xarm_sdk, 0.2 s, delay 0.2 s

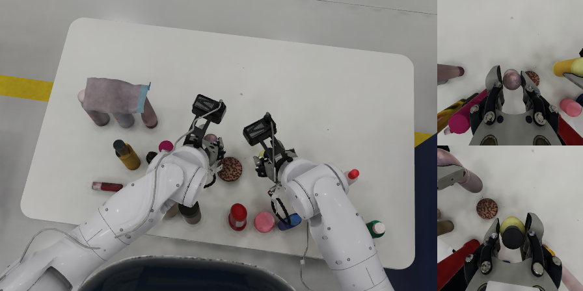R 495 -109 96, 49 32 -81, 55 -84 0, 48. L 525 22 112, 60 -23 -77, -36 -93 0, 34. Camera 207 -14 1067, 30 2 -95, 6 -100 0
right.set_servo_cartesian([495.4, -109.4, 96.2, 179.9, -36.1, 33.4])
right.set_gripper_position(350)
left.set_servo_cartesian([525.2, 22.1, 112.2, -179.8, -40.0, -21.0])
left.set_gripper_position(246)

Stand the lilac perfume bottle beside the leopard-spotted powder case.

right.set_servo_cartesian([479.2, -88.9, 66.6, 180.3, -35.7, 35.8])
right.set_gripper_position(24)
left.set_servo_cartesian([497.3, 39.5, 89.3, -180.4, -40.1, -19.8])
left.set_gripper_position(0)
